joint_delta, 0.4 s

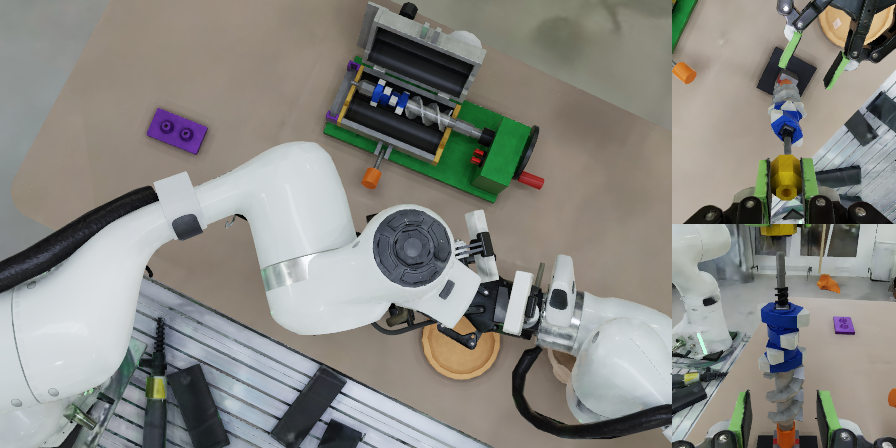R joints 101 -54 -82 -148 44 143 -118, 365 -79 176, -20 96 -17, 98 21 0, 47. L joints -22 -1 -28 -98 0 97 1, 354 -20 293, 0 -1 -100, -77 -63 1, 23. Camera 275 16 1325, 10 5 -99, 44 -90 0

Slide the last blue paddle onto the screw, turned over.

R500500500500500500500499 L495513498498512510486477
